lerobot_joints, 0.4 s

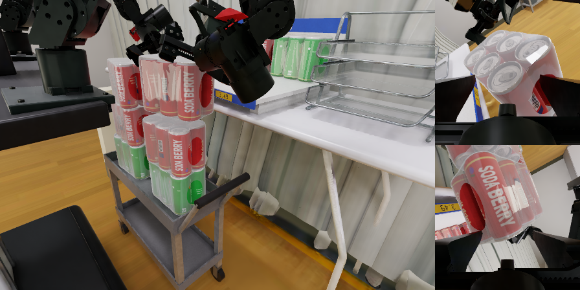R joints -35 121 51 -72 -68 -125, 242 -231 131, 26 93 -27, -85 35 39, 86. L joints -28 118 55 12 64 -98, 269 -73 137, -21 -92 -32, -82 35 -45, 86. Camera -86 -667 205, 61 65 -45, 73 -68 2
{"right_j1.pos": -34.7, "right_j2.pos": 121.4, "right_j3.pos": 50.7, "right_j4.pos": -71.9, "right_j5.pos": -67.7, "right_j6.pos": -124.8, "right_grip.pos": 100, "left_j1.pos": -28.2, "left_j2.pos": 118.3, "left_j3.pos": 54.8, "left_j4.pos": 11.9, "left_j5.pos": 64.1, "left_j6.pos": -98.0, "left_grip.pos": 100}

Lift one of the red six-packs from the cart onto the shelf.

{"right_j1.pos": -32.2, "right_j2.pos": 119.7, "right_j3.pos": 49.6, "right_j4.pos": -80.6, "right_j5.pos": -62.6, "right_j6.pos": -126.8, "right_grip.pos": 100, "left_j1.pos": -29.0, "left_j2.pos": 114.9, "left_j3.pos": 55.5, "left_j4.pos": 16.2, "left_j5.pos": 67.2, "left_j6.pos": -98.9, "left_grip.pos": 100}
